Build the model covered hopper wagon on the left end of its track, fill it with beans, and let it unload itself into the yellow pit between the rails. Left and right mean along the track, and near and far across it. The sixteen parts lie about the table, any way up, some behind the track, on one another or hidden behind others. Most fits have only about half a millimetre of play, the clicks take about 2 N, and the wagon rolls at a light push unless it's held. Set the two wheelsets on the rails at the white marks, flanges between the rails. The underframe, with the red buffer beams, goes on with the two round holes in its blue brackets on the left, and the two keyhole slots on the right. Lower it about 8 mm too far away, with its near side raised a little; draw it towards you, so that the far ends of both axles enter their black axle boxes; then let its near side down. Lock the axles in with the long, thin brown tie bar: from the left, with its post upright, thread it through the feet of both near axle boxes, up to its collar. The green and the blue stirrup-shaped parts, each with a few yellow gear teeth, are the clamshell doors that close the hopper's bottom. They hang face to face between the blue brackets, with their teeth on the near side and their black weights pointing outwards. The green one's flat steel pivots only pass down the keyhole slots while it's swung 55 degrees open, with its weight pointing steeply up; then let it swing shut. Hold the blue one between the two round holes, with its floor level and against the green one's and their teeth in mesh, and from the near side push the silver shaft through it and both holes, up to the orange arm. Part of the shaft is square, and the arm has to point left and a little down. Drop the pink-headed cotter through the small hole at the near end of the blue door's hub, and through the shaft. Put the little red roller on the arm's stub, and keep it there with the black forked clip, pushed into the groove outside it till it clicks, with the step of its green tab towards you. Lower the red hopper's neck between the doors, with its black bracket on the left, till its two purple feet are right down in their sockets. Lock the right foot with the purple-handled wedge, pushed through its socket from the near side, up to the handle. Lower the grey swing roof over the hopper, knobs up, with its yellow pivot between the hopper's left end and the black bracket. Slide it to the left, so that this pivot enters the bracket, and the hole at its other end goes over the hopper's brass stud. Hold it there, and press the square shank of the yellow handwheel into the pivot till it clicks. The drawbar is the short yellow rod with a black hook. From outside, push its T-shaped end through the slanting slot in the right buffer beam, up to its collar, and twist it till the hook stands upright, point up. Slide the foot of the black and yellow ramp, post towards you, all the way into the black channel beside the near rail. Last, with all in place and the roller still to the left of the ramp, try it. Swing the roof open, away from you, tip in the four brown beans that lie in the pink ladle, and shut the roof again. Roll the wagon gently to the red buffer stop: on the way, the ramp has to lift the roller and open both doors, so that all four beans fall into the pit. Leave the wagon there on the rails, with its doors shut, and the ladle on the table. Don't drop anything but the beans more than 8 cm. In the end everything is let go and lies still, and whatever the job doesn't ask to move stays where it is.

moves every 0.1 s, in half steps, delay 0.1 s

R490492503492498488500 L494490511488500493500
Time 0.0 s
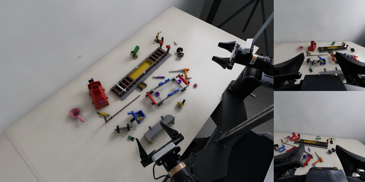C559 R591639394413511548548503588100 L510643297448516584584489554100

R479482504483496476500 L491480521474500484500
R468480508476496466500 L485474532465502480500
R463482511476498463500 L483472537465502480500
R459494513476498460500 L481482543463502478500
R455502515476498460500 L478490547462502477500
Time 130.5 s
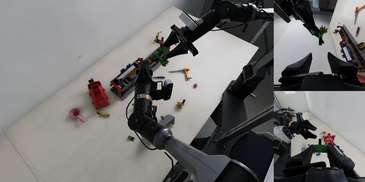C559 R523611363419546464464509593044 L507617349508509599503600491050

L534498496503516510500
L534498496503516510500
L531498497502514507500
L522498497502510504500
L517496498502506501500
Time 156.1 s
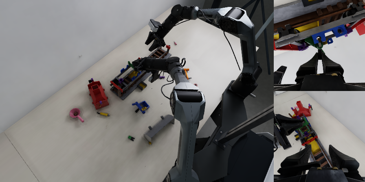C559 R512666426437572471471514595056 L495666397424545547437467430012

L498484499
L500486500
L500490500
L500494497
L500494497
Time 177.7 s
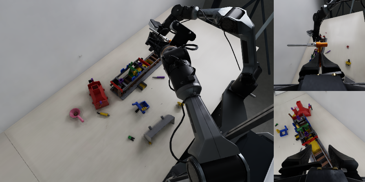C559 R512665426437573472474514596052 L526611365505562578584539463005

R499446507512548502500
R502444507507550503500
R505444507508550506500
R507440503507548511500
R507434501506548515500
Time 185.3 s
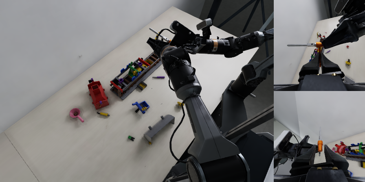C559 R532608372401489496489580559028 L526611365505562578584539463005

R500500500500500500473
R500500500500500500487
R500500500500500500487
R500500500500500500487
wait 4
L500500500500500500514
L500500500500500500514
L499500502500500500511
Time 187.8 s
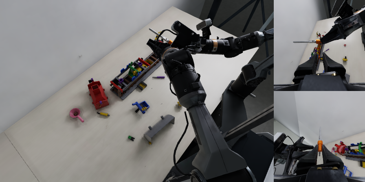C559 R531608372401490496489580559014 L526606358506563577584538462018

L500492497
L498494499
hold
hold
hold
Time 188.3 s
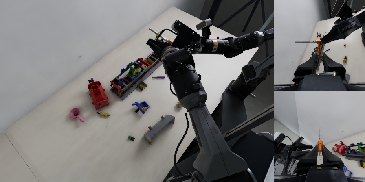C559 R531608372401490496489580559014 L526605357506562578584539463018

hold
L476490511510488497539
L451480522518474497539
L429480531522462492524
L415490532519456489505
L409502527516456487500
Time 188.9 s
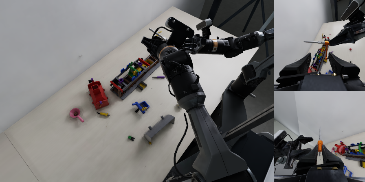C559 R531608372401490496489580559014 L519601360497555583589539477056

L405514526511456486500
L406524522511456483500
L405530519511456483500
L408532513514458483500
L408534509515460484500
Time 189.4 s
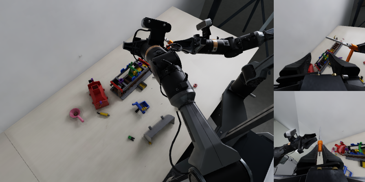C559 R531608372401490496489580559014 L502602364477548585595529510056

L412538504518462484500
L413542500519462482500
L418554496518464481500
L424564493517468478500
L447556496512478484500
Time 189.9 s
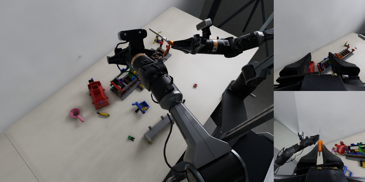C559 R531608372401490496489580559014 L484609362458541581590512541056

L455562495511482483500
L459570493509482482500
L461572492509484482500
L466580485513484477500
L471584479517486473500
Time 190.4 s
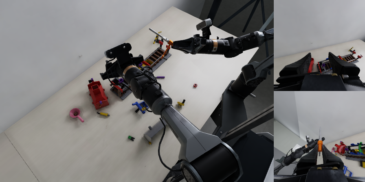C559 R531608372401490496489580559014 L475621359452541578584495554056

L481564485513490480500
L493566484517494475500
L499568482520496472500
L510578478522498463500
L520580475520500459500
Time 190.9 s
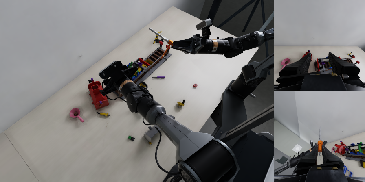C559 R531608372401490496489580559014 L473632354452539579577475559056

L529586477515502458500
L535590479511504458500
L528572487507506469500
L532572485505506468500
L538578482502506466500
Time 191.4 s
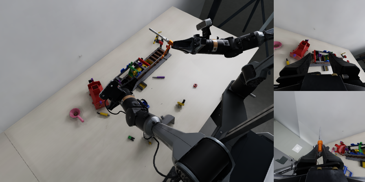C559 R531608372401490496489580559014 L477646349462542582565449556056

L532568485501506470500
L538572482499504466500
L545578479499504463500
L538564484499504469500
L542570480498504468500
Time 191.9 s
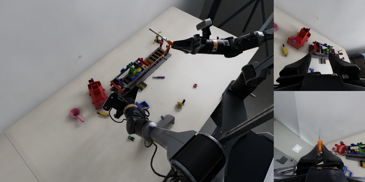C559 R531608372401490496489580559014 L483658344472549583551434556056

L547572476497506462500
L541560481497506469500
L545562479495504468500
L546560481497504469500
L545560479497504469500
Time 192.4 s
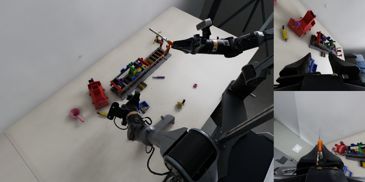C559 R531608372401490496489580559014 L488667341482554582536426556056

L542554480495504471500
L537546483495504478500
L534540486495504481500
L530536488495504483500
L527532488494504485500
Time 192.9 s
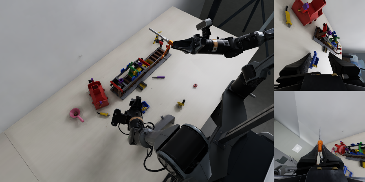C559 R531608372401490496489580559014 L493674338488557582526423558056

L527530488496504486500
L527530488496504486500
L526530487496504486500
L524528489496504489500
L522522492496504492500
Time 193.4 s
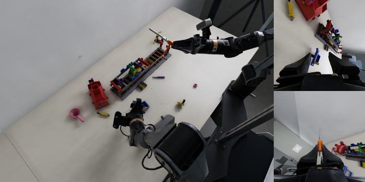C559 R531608372401490496489580559014 L495677337492559581520422559056

L519518492498504493500
L518516494498504493500
L517516495497504495500
L517516495497504495500
L517516495497504495500
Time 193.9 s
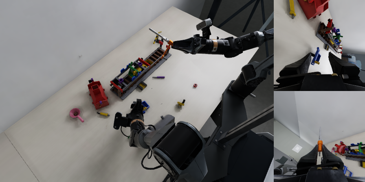C559 R531608372401490496489580559014 L495678336492559580519422559056

L515512494498504496500
L512506497
L506502499
hold
hold
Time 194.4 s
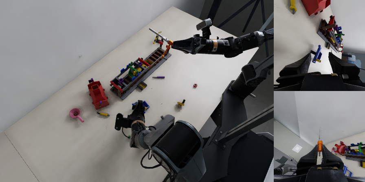C559 R531608372401490496489580559014 L497679336495560580519422560056

hold
hold
L496508515500500500473
L492516527502500501473
L486520537502500501485
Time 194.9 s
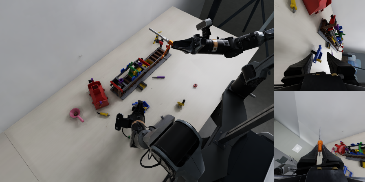C559 R531608372401490496489580559014 L497681336496561579518422560030

L482514542
L484508533
L488506528506500502500
L490506525
L493504525
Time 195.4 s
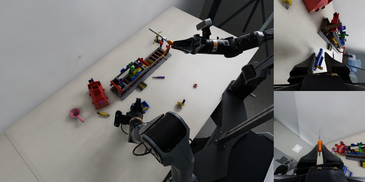C559 R531608372401490496489580559014 L495685342497560580518422560029

L494500521
L492500519
L492500519
L493502522
L493502522
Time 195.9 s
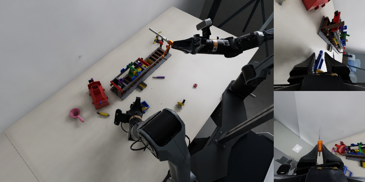C559 R531608372401490496489580559014 L495687344497560580518421559029

L493500518
L493496512
L493494509
L494494508
L494494508
L494494508
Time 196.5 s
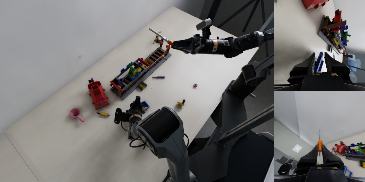C559 R531608372401490496489580559014 L495688346497560580518421559029

L495494506
L496496505
hold
hold
hold
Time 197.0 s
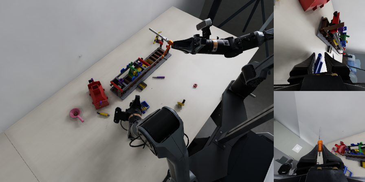C559 R531608372401490496489580559014 L494687347496559581519421558029

hold
L500500500500500500471
L500500500500500500471
L500500500500500500485
L501500498500500500491
L500500500500498500491
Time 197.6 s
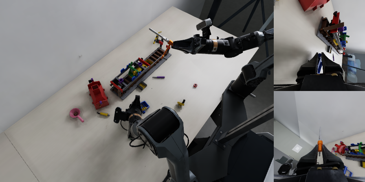C559 R531608372401490496489580559014 L494687347496559581519421558010

L500500500500500500491
L501492498
L502482497498500499491
L502462497
L501444496
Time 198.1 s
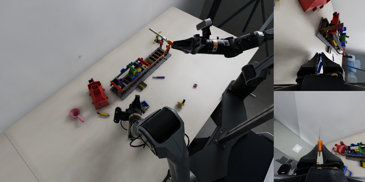C559 R531608372401490496489580559014 L494685347495559581518421559011

L501432496
L498428496
L498448496
L497472498
L495488496
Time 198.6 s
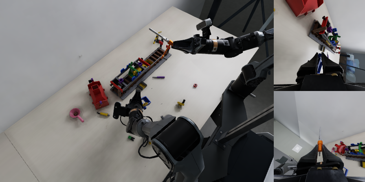C559 R531608372401490496489580559014 L495675347497559581518421558011

L495494496
L494492498
L494492498
L494492498
L496496499
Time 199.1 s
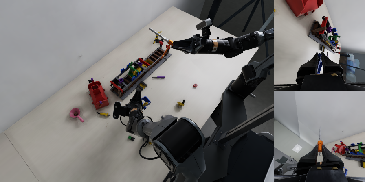C559 R531608372401490496489580559014 L495674347496559580519421559011

L496498499
hold
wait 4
R492530494497504495490 L489480514504500511491
R484558488493508492490 L475460528509500520491
R483572486492510491490 L470450535511500524491
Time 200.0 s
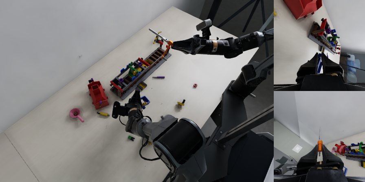C559 R530610370401490497490581558014 L492672348493558581522421558011

R480588489490512487490 L465448541507498526491
R482590488488514486490 L462450544503496525491
R480594487488514486490 L458450549499496527491
R486570492493510489490 L470466535499496520491
R488570493493510489490 L468470536497494520491
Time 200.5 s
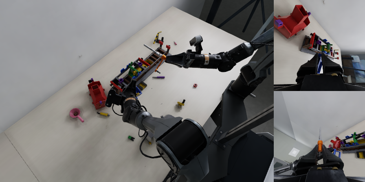C559 R526627367400498505501586551014 L484661357481553583535425556011

R484576488490510490490 L466472539494494521491
R483590483489512488490 L458470549493492522491
R488570490492510491490 L471484536493494515491
R488566490492510491490 L473496537489492514491
R483568486489510491490 L468502541486490514491
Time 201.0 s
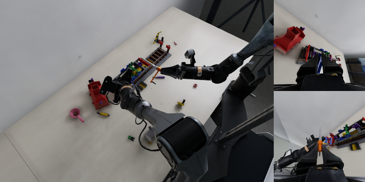C559 R523641364401505512510588547014 L476654364470552580543432560011

R477580484486512489490 L461500548483488517491
R484562488489510491490 L473504537487492513491
R484562488489510491490 L480496538487492513491
R480568487488510493490 L482486545488490516491
R477580484486512492490 L480476553487488520491
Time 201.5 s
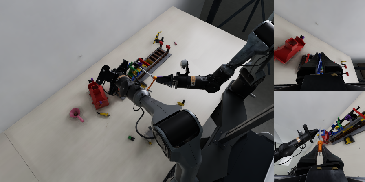C559 R520654361402512517519589541014 L469651372460554574545442568011

R484562488491510493490 L488484541490490515491
R486558492491508493490 L493478543489488517491
R484560495491508495490 L496468550487488520491
R484558495491508495490 L500468548485490519491
R484556500493506497490 L511486547478486515491
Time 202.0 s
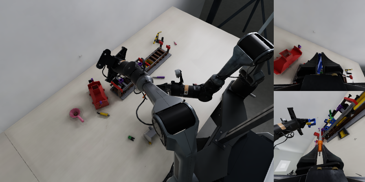C559 R516669359405519523526590534014 L466641383445552566547454575011

R484550507494504498490 L515508545469482513491
R488534508 L530534537460480509491
R494518508 L541550525457480506491
R496504505 L551566507452482503491
R498500503 L553576494452484500491
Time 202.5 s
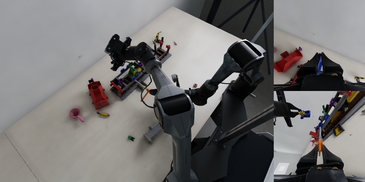C559 R515675359405521524528590532014 L471643391433559546540476589011

R498502503 L550582486456488498491
R498502503 L541578484464492497491
R498502503 L531562487474496497491
L521554493483498499491
L512546497490500500491
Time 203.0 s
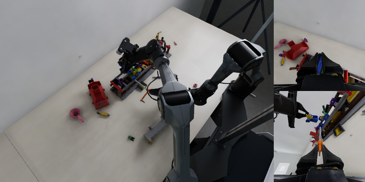C559 R514675360405521524528591532014 L478655388432568528534496594011

L512544502493500499491
L509534502
L507534501
L506532502
L506534502
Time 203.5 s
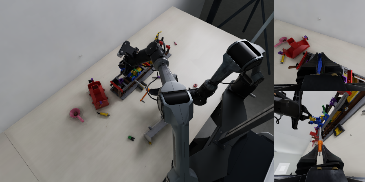C559 R514675360405521524528591531014 L478659388432569526533497594011

L507536503
L507538503
L507534503
L507526503
L507520503
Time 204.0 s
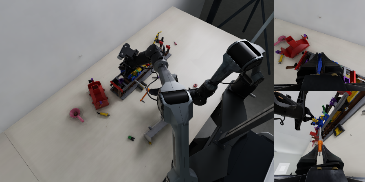C559 R514675360405521524528591531014 L478662388432569526533497594011

L507518503
L509518502
L509518502
L506516502
L504510501
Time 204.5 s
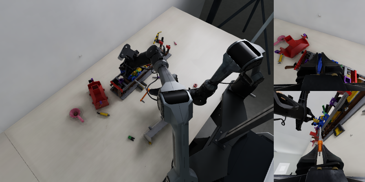C559 R514675360405521524528591531014 L478664388432568526534498594011

L502504501
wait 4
L500502500
L500508500
L500512500
L500516500
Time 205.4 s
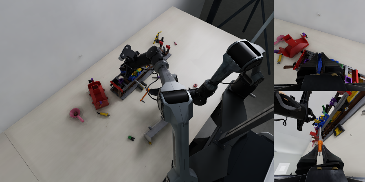C559 R514675360405521524528591531014 L479665388432568526534499594011

L500518500501502498491
L500518500
L500518500
L500514500
L499512502507498495491
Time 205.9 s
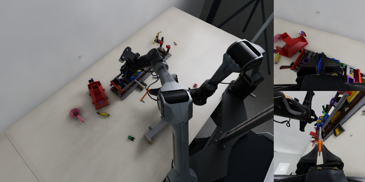C559 R514675360405521524528591531014 L479668388432569527535498594011

L499512502510498490491
L503510505513498487491
L505506507513498487491
L500498503510498490491
L500494500509498492491
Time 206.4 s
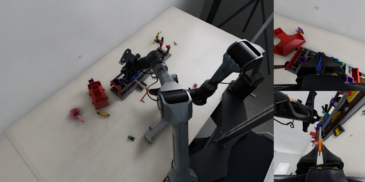C559 R514675360405521524528591531014 L480671390435570531536492593011

L498492499507498495491
L497490498505496497491
L497490498505496497491
L497490498504498495491
L497492498
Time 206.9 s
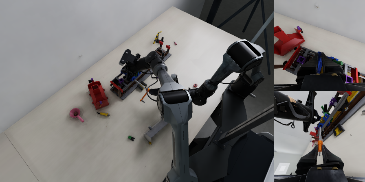C559 R514675360405521524528591531014 L480671390436570532535490593011

L497496498
hold
hold
hold
hold
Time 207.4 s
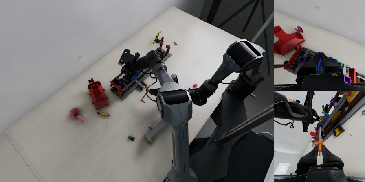C559 R514675360405521524528591531014 L480670390437571532534488593011

L503498500
L506496499498500503491
L506496499
L506496499
L504496501
L504496501
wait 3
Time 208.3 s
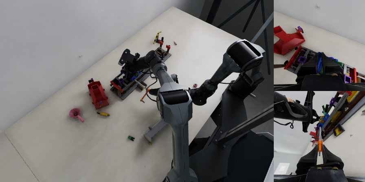C559 R514675360405521524528591531014 L480670389437571532534489593011

hold
hold
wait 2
R498500503503500500490
R495502506
R493502509504500498490
